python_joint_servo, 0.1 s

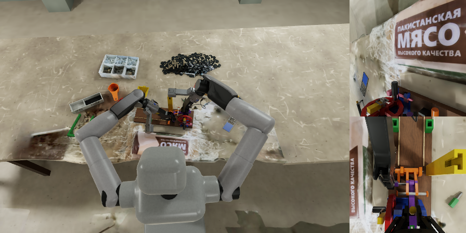R joints 118 35 -122 -82 64 38 55, 484 -88 114, 6 36 -93, 99 -17 0, 12. L joints -91 30 103 -73 12 -57 -26, 445 -30 65, -13 -70 -71, 12 70 -71, 11. Camera -122 -22 1145, 48 -1 -88, -5 -100 -1
right.servo_j([2.056, 0.603, -2.128, -1.432, 1.117, 0.659, 0.967])
right.gripper.move(0.012)
left.servo_j([-1.594, 0.517, 1.791, -1.271, 0.206, -1.000, -0.454])
left.gripper.move(0.011)

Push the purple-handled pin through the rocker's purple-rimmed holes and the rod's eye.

right.gripper.move(0.000)
left.servo_j([-1.591, 0.504, 1.789, -1.247, 0.210, -1.011, -0.449])
left.gripper.move(0.000)
